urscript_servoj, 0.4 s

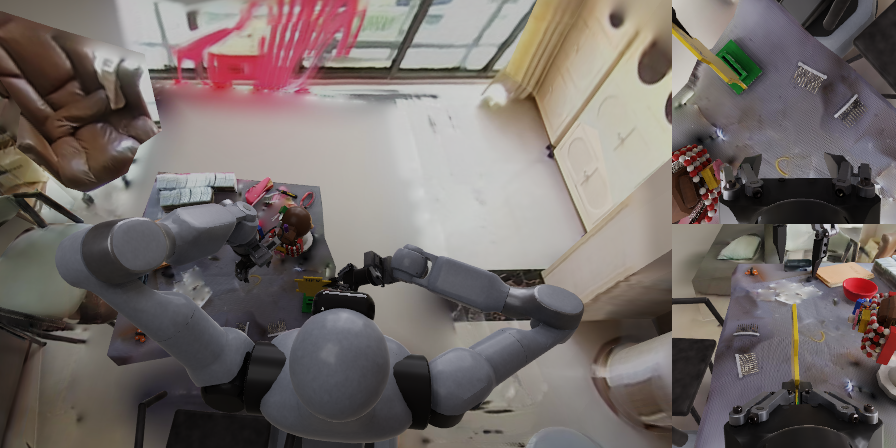R joints 12 36 -63 119 53 -24 -31, 328 60 165, -1 79 -61, 100 4 4, 4. L joints 79 64 -31 -124 -37 -12 40, 328 260 215, 0 0 -100, -75 67 0, 71. Camera -130 -1 1291, 52 3 -86, 8 -100 1
servoj([0.2013, 0.6292, -1.0948, 2.0848, 0.9313, -0.4201, -0.5364]) # right
rq_move(244) # right
servoj([1.3730, 1.1256, -0.5454, -2.1680, -0.6542, -0.2142, 0.6911]) # left
rq_move(53) # left

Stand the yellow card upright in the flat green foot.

servoj([0.1975, 0.6301, -1.0996, 2.0837, 0.9505, -0.4523, -0.5274]) # right
rq_move(255) # right
rq_move(51) # left
